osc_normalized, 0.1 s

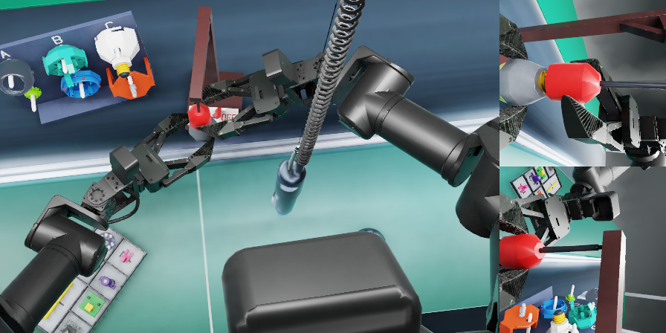R 468 102 229, -7 94 -35, 100 7 1, 41. L 473 96 163, 58 -80 -16, -81 -58 -3, 54. Camera 69 50 1217, 29 -3 -96, -11 -99 0

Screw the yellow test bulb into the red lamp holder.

[-0.001, 0.000, 0.002, 0.002, 0.006, -0.045, 0.43, -0.001, -0.001, 0.000, 0.006, -0.001, 0.111, 0.14]
